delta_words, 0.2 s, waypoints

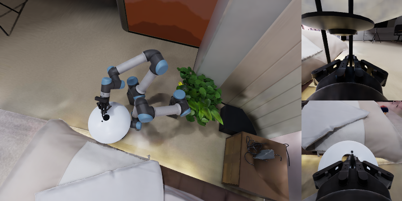R -406 1219 446, -21 72 -67, -96 -1 29, 10. L -392 1529 461, -98 7 19, 19 2 98, 13. Camera 1629, 0 91 42, 100 0 0

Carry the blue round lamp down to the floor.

R left 1 down 18 away 1 tipaway 0 close 10 L right 1 down 18 away 2 tipaway 0 close 12
